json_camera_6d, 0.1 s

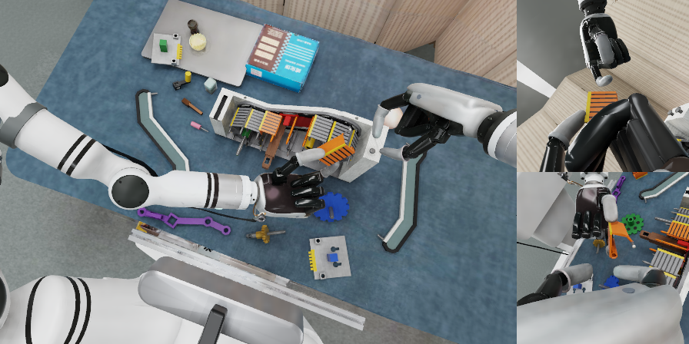R 187 -45 453, -64 46 62, -14 -86 50, 23, tips 3 99 120, -8 122 145, -14 81 85, -30 80 74, -46 82 66. L 113 -22 498, 65 -70 -29, 63 30 71, 38, tips 9 92 127, 27 126 146, 22 86 74, 40 82 70, 57 84 62. Camera 751, 1 -25 -97
{"right": {"position": [0.187, -0.045, 0.453], "rotation": [-0.757, -0.233, -0.611, -0.137, -0.857, 0.496], "gripper": 0.023, "thumb": [0.003, 0.099, 0.120], "index": [-0.008, 0.122, 0.145], "middle": [-0.014, 0.081, 0.085], "ring": [-0.030, 0.080, 0.074], "little": [-0.046, 0.082, 0.066]}, "left": {"position": [0.113, -0.022, 0.498], "rotation": [0.413, 0.652, -0.636, 0.634, 0.296, 0.714], "gripper": 0.038, "thumb": [0.009, 0.092, 0.127], "index": [0.027, 0.126, 0.146], "middle": [0.022, 0.086, 0.074], "ring": [0.040, 0.082, 0.070], "little": [0.057, 0.084, 0.062]}}

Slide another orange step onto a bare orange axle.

{"right": {"position": [0.192, -0.043, 0.450], "rotation": [-0.760, -0.227, -0.609, -0.136, -0.861, 0.490], "gripper": 0.030, "thumb": [0.003, 0.099, 0.119], "index": [-0.008, 0.122, 0.145], "middle": [-0.014, 0.081, 0.085], "ring": [-0.030, 0.080, 0.074], "little": [-0.046, 0.082, 0.067]}, "left": {"position": [0.109, -0.022, 0.503], "rotation": [0.423, 0.609, -0.670, 0.651, 0.310, 0.693], "gripper": 0.000, "thumb": [0.009, 0.092, 0.127], "index": [0.027, 0.126, 0.146], "middle": [0.022, 0.086, 0.074], "ring": [0.040, 0.082, 0.070], "little": [0.057, 0.084, 0.062]}}
